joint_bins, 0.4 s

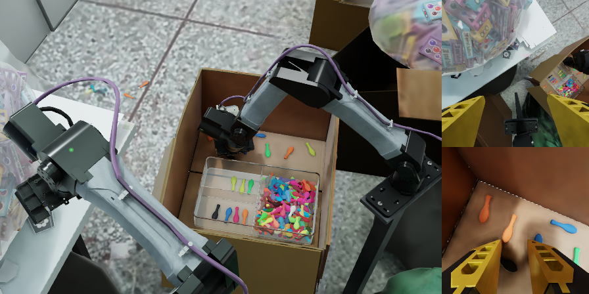R joints 30 147 80 -6 27 52, 436 -149 -150, 46 -27 -85, -46 -89 3, 35. L joints 12 78 98 -83 7 10, 277 349 303, 46 -2 -89, 0 -100 2, 93. Camera -279 463 1094, 47 -38 -80, -63 -78 0

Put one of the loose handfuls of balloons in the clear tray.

128 130 130 129 128 128 99 128 128 128 128 128 128 255
